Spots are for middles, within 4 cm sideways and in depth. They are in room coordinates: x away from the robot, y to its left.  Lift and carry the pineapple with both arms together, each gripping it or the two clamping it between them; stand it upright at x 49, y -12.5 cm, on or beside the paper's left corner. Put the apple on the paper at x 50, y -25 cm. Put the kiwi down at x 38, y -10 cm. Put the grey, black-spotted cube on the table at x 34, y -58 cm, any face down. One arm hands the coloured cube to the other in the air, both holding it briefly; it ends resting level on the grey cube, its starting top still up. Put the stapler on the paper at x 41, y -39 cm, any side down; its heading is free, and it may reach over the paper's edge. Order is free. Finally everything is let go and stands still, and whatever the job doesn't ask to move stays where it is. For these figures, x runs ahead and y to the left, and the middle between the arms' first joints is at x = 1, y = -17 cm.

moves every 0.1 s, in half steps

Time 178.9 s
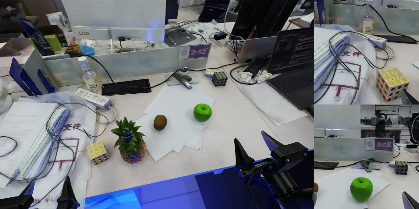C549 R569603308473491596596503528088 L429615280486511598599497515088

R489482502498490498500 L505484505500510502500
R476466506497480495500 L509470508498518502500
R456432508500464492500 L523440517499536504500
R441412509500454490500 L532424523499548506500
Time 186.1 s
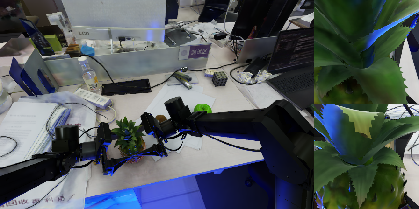C549 R483629313410529468468503595083 L477630312590531532534499406082

R499508506 L503498496
R499508506500504498494 L503498496500502498494
R499508506500504498494 L502498498500502498494
R499506504500502498487 L500498498500500498487
R500506502500502498487 L500498498500500500487
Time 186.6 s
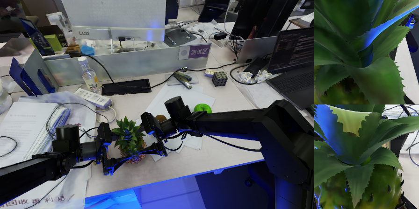C549 R483629313410530469468502595075 L477631312590531531533499406077

R500508502500502498487 L500498498500500500487
R500506502500502498487 L500498498500502500487
R500506502500502498487 L500498498500502500494
R500506502500502498494 L500498498500502500494
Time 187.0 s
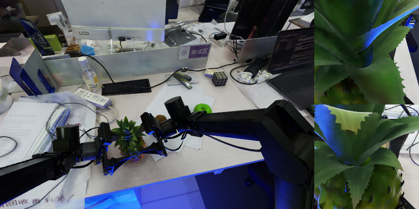C549 R482630313410530469469503595073 L477631312590531531533498406076

R500506502500502498494 L500498498500500498494
R500490502500502498494 L500480498500500498504
R500472502500502498504 L500464498
R500454502 L500446500
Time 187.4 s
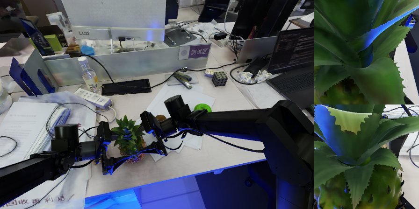C549 R482627313410530469468503595073 L477628312590531531533498406076

R499446504 L502436500
R499456504 L502446500
R500466502 L500458500
R500484502 L500476498
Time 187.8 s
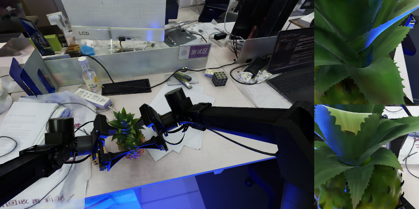C549 R482619313410530469468503595073 L477620312590531531533498406076

R500492502 L502484498
L502490498
L500490500
L500490500
R499498504 L502488500
R499498504 L502488500
L500490500
L500490500
L502490500
L502490500
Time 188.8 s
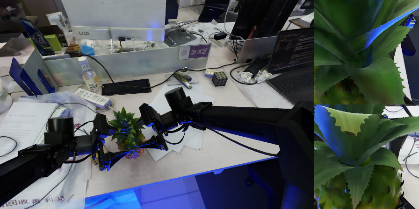C549 R483619313410530469469503595073 L477620312590531531533498406076

L500490500
L500490500
R498490522 L500480518502504498500
R496482540500504500500 L501472537502506498500
R497484567500508502500 L499474567502508498500
R500492582498508500500 L500482582498510500500
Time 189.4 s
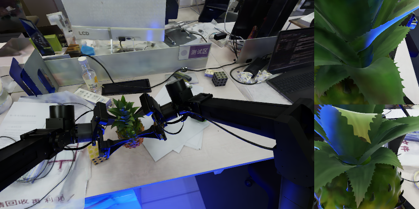C549 R482615324408531475474501596073 L476616322590531530531499405076

R500498596496508499500 L499488598498512498500
R499504600496508499500 L499492602498514498500
R499518591494506501500 L500508594498514498500
R498528581494504501500 L500516582498514498500
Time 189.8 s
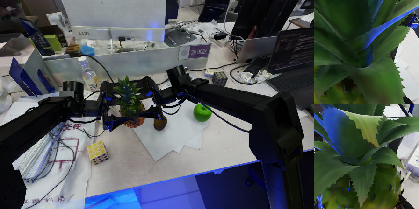C549 R481615344407531482481500598072 L476616343592531523525499403076

R499546547 L501536547498510498500
R501558516 L501548516499506496500
R500556500 L502546500
R499548496499496504504 L502538498503504496500
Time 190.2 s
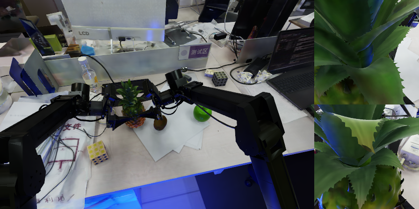C549 R481625348407532483483503598072 L475626348592532521523497403076

R499534494501496504500 L505524497505504497500
R501526494501496504500 L505514497503504496500
R501514494499496504500 L505504497
R501508494499494504500 L503496496
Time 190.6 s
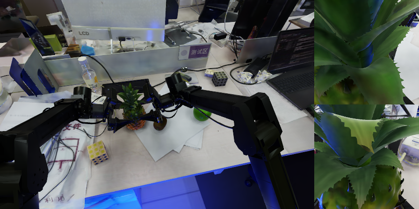C549 R481629349407532483483502599071 L475630348592532521523498403076

R501504494499494504500 L503494494
R499504494497494504500 L503494494
R500504492497494504500 L505494495
R502504492497496504500 L505494495
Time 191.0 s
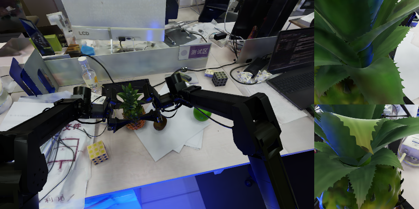C549 R481629349407532483483502598071 L475630348592532521523498403076

R502504492497496504500 L505494495
R502504492499496504500 L505494495
R502504492 L505492495
R502504492 L505492495
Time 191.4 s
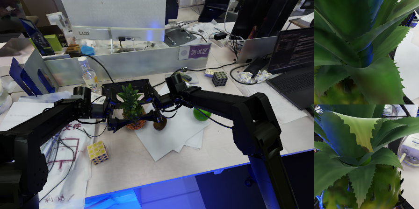C549 R481629349407531483483502598071 L475630348592532521523498403076

R502504492 L505492495
R503504494 L505492495
R503504494 L505492495
R509502496498496502517 L499490494501502496514
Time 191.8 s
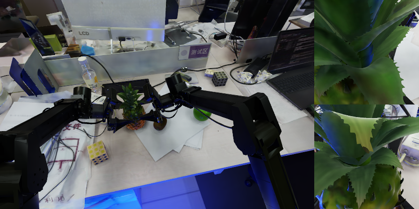C549 R481629349407531483483502598073 L475630348593532521522498403078

R515500495498496502517 L491488492501502496511
R535492499498496502512 L469484490500502498508
R553484502 L449482490
R582480518498508502500 L426478471493484505500
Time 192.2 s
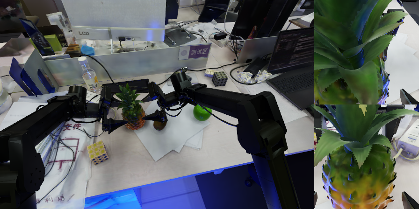C549 R488628350407532484484503599087 L470627345593530519521497402087

R600484530494518499500 L418480451484470509500
R609490546493534497500 L425476445481458515500
R612498554493546495500 L433476446480450519500
R611500560493552493500 L437484447476446520500
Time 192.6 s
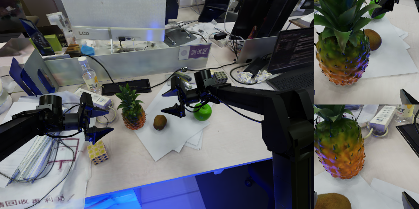C549 R509627360407536507510506599087 L458622332585539537544488411087

R610500564493554493500 L439486447474444519500
R610500564493554493500 L437488445472444519500
R610502564491554492500 L433488444472442517500
R610504562491554492500 L434488442472442517500
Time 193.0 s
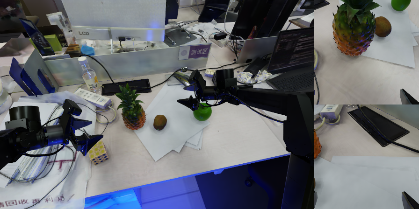C549 R530627372418543537545508589087 L448618320566553553571481432087

R613504561491554492500 L432490440470442517500
R614504561491554492500 L431492436468442516500
R613504561493554493500 L431494434468442516500
R612504563494554491500 L432494432468442518500
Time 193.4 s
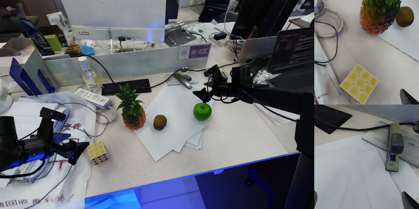C549 R552628384439551561574508567087 L438614308542568561590480461087

R614500565494554491500 L432494430468442518500
R610504562491552492500 L431494427468442516500
R609518556489552492500 L429492427468442516500
R597522547489546494500 L430488429470442519500
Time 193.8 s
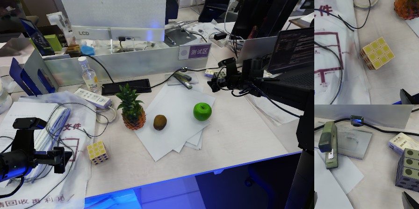C549 R573626396467556576593504537087 L428611295516581557599484494087

R587516543491542494500 L432488430472444519500
R569514534493532497500 L437490435474448517500
R558516528493528497500 L440490440477452516500
R539516518494518497500 L449492449481460513500
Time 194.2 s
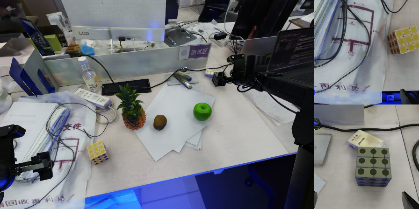C549 R586627403486559579599501516087 L420608284496589546597493522087

R528514514494512499500 L455492457484466511500
R513512507496506501500 L465494469488474510500
R504512501 L470496476490480510500
R498512500 L476498485494486509500
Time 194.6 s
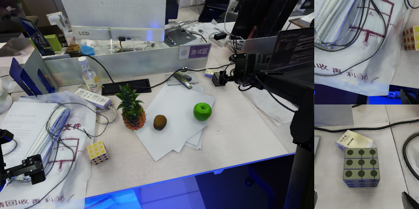C549 R589627405490560579599501512087 L417607279489591540594497534087

R498512500 L481498492497490507500
R498512500 L482498497498492508500
R498512500 L482498497498492508500
R498512500 L482498497498492508500
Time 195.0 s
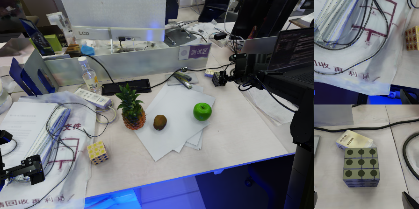C549 R589627405490560579599501511087 L416607279488591539594497535087

R496510499 L484498497499494506500
R498508500 L484498497499494506500
R498504500 L484498497499494506500
R498504500 L486498497499494506500
R498504500 L486498497499494506500
R498504500 L486498497499494506500
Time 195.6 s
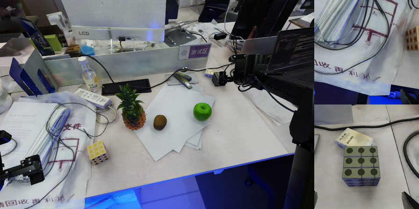C549 R589628405490561579599501512087 L416607279488591539594497535087

L486498497499494506500
L486498497499494506500
L488498498499496506500
L492500498
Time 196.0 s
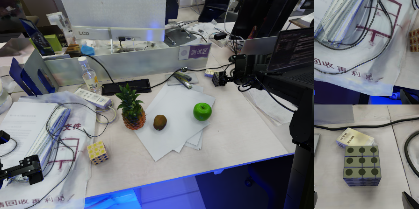C549 R588628405490561579599501512087 L415607278486591538593499537087

L496500499
hold
hold
hold
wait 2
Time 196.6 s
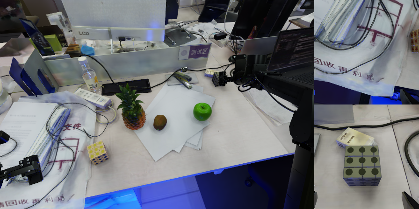C549 R588629404490561579599501512087 L415607278485591538593500537087

hold
hold
R499518518
R495536536500498500500
R492552551500496500493
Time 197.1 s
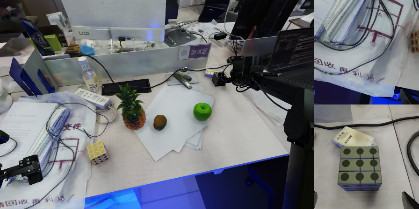C549 R589634409489561578599502512086 L414607278484591538593500537087

R491554559500496498493
R489544555502498498493
R492536543
R492522531
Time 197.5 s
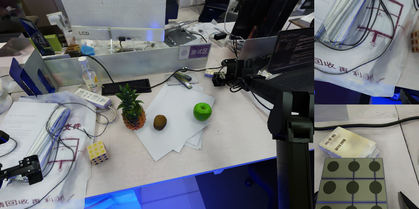C549 R588643418488560579599501514079 L414607278484591538593500537087

R496512522
R498504510498502500491
R499500504498502500491
R500498500498502500494
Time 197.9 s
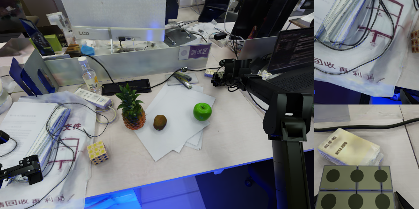C549 R587644420488561579599501514071 L414607278484591538593500537087

hold
hold
hold
R500496500500502500476
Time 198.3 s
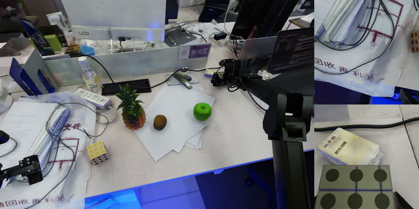C549 R587645420488561578599501514065 L414607278484591538593500537087

R500496502500500500476
R500498502500500500486
R500498500500500500489
R500498500500500498489
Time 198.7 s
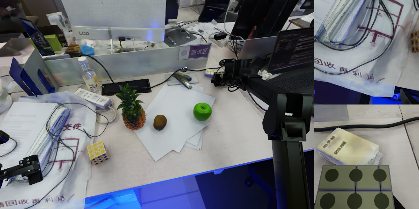C549 R587645420488561578599501514057 L414607278484591538593500537087

R500498500500500500489
R500472500
R500446500
R498432500
R498420500
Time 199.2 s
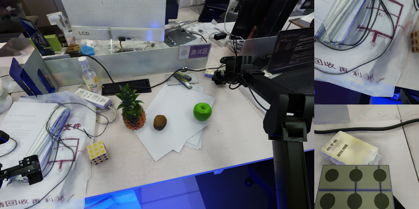C549 R587640420489563577599502513057 L414607278484591538593500537087

R500438502506500499490
R500462502
R498480502
R500480502
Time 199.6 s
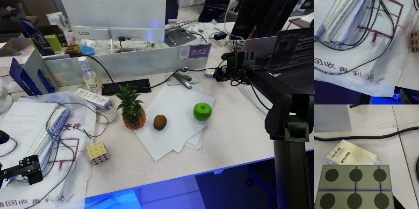C549 R587636420489563577599501513057 L414607278484591538593500537087

R500480502
R500480502
R499480504
R499480504
R499480504
R499480504
R499478504
R500480502
R500484502
R500486502
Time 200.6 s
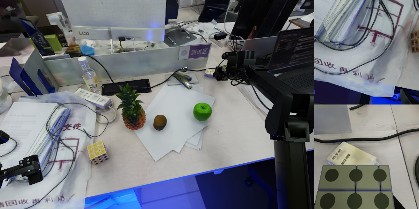C549 R587635420489562578599501513057 L414607278484591538593500537087

R500490502
R500490502
R502490502
R502490502
R500492500
R500492500
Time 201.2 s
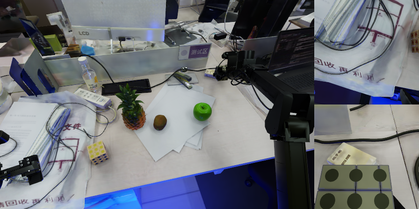C549 R587634420489562578599501513057 L414607278484591538593500537087

R500492500
R500496502
hold
R500496500
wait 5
